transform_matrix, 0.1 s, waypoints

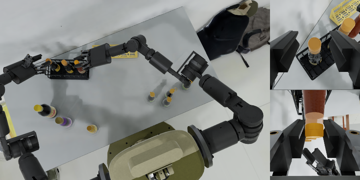R 587 154 201, 26 80 -53, -95 31 0, 23. L 647 300 244, 36 -61 -71, -87 -50 0, 42. Camera 121 34 1503, 17 -7 -98, -39 -92 0
right matrix: -0.165 -0.952 0.258 0.587 -0.508 0.306 0.805 0.154 -0.845 0.001 -0.534 0.201; gripper: 0.023
left matrix: 0.348 -0.867 0.355 0.647 -0.614 -0.498 -0.613 0.300 0.708 -0.005 -0.706 0.244; gripper: 0.042

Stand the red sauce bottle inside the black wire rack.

right matrix: -0.172 -0.952 0.253 0.587 -0.495 0.306 0.813 0.154 -0.852 0.015 -0.524 0.195; gripper: 0.018
left matrix: 0.351 -0.868 0.351 0.647 -0.617 -0.497 -0.611 0.300 0.705 -0.002 -0.710 0.244; gripper: 0.044
